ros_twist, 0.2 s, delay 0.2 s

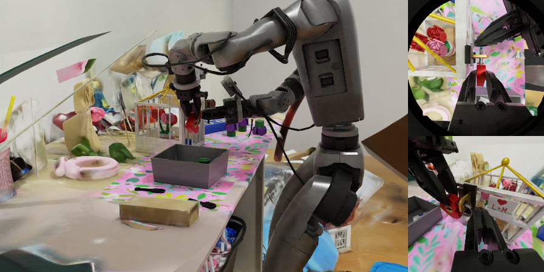R 282 -18 102, 93 34 -12, 35 -94 3, 0. L 287 41 114, -4 -41 -91, -99 10 -1, 16. Camera -66 1226 368, 26 -94 -24, -96 -26 0

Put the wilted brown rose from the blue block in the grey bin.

right_twist: {linear: {x: -0.067, y: -0.055, z: 0.012}, angular: {x: 0.00, y: 0.00, z: 0.00}}
right_gripper: {position: 0.000}
left_twist: {linear: {x: -0.001, y: -0.001, z: -0.001}, angular: {x: 0.00, y: 0.00, z: 0.00}}
left_gripper: {position: 0.000}
